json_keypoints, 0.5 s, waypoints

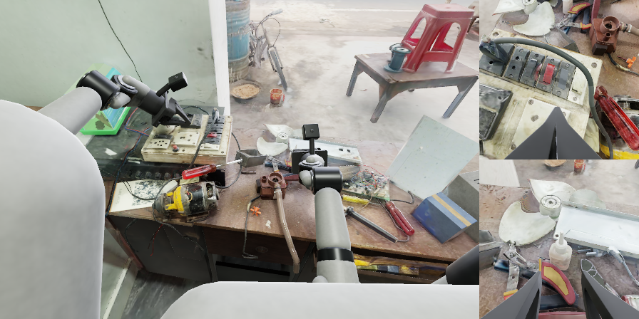R 619 -134 109, 86 4 -51, 6 -100 3, 36. L 618 218 233, 18 -69 -70, -97 -26 0, 0. Base. Camera 64 61 639, 71 0 -71, 1 -100 1
{"right": {"points": [515.3, -138.3, 170.1, 617.0, -106.0, 108.4, 620.4, -162.2, 110.3]}, "left": {"points": [595.8, 300.0, 317.7, 608.0, 215.2, 233.1, 627.4, 220.3, 233.2]}, "base": [0.0, 0.0, 0.000]}

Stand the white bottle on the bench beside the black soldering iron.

{"right": {"points": [527.3, -139.0, 164.1, 629.4, -105.3, 103.6, 632.0, -162.7, 103.2]}, "left": {"points": [595.5, 299.2, 316.8, 607.4, 214.4, 232.2, 626.7, 219.5, 232.1]}, "base": [-0.2, -0.1, 0.000]}
